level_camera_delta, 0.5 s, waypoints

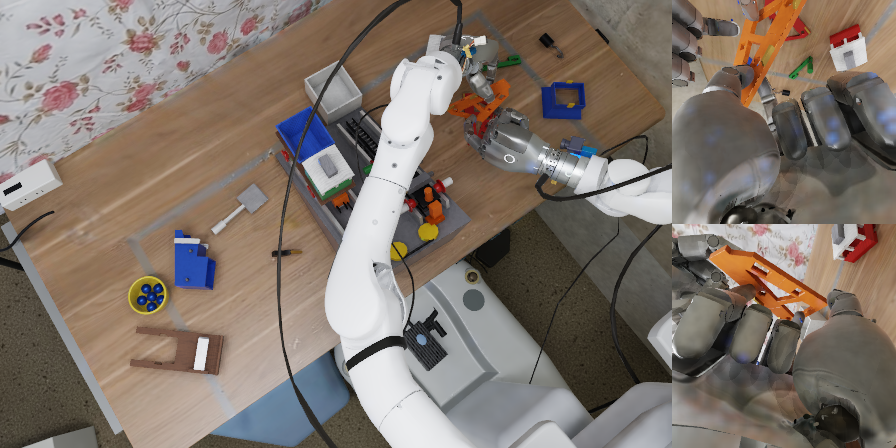R 299 1003 464, -11 40 91, 93 37 -5, 34, tips -63 -139 237, -59 -182 237, -29 -143 139, -8 -143 134, 11 -149 126. L 293 940 492, 29 93 -22, 8 20 98, 3, tips -57 160 215, -58 173 217, -33 153 124, -12 156 120, 8 161 112. Camera 1205, 0 97 24, 100 0 0

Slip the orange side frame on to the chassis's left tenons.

R503487471500500500503 L500500500500500500497t500500500i500500500m500500500
